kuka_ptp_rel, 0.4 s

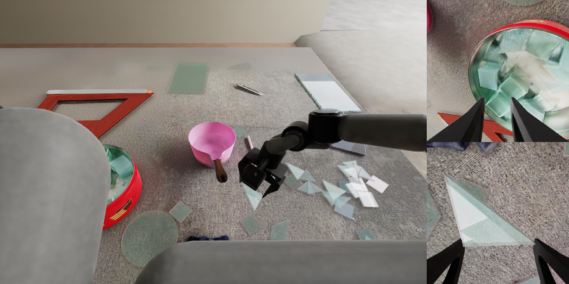R joints -54 51 -74 -109 -14 -8 -63, 376 -53 105, -20 28 -94, 61 79 11, 69. L joints -28 116 -44 -122 -28 -34 -16, 369 369 206, 33 -26 -91, -64 64 -41, 26. Torso joints 667. Base. Camera 62 59 603, 70 -1 -72, -1 -100 0

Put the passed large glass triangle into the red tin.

R: PTP_REL {A1 0.01, A2 1.67, A3 2.55, A4 -1.02, A5 8.43, A6 1.69, A7 -0.30}
R: GRIP(63.4)
L: PTP_REL {A1 -2.75, A2 0.66, A3 -0.02, A4 -5.72, A5 0.61, A6 -0.62, A7 -1.86}
L: GRIP(27.2)
